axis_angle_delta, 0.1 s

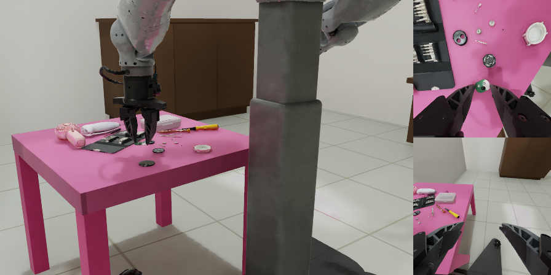R 244 -199 165, 78 13 -61, 16 -99 0, 79. L 229 243 44, 0 -1 -100, -87 -50 1, 30. Camera -669 613 323, 81 -51 -28, -53 -85 0

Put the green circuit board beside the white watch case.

left position: -0.3 -0.4 -0.2; rotation: -0.20 0.62 -0.76 0.5; gripper: 2.1
